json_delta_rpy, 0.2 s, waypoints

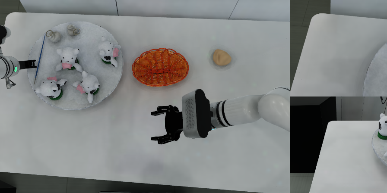R 292 -34 169, -1 71 -70, 100 1 0, 62. L 505 372 85, 43 4 -90, 9 -100 0, 0. Camera 148 -3 925, 29 0 -96, 1 -100 0

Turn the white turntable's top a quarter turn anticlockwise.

{"right": {"position": {"x": 0.0, "y": 0.0, "z": -0.1}, "grip": 0.99}, "left": {"position": {"x": 1.6, "y": -1.9, "z": -6.9}, "rotation": {"roll": 0.2, "pitch": -0.2, "yaw": -0.3}}}
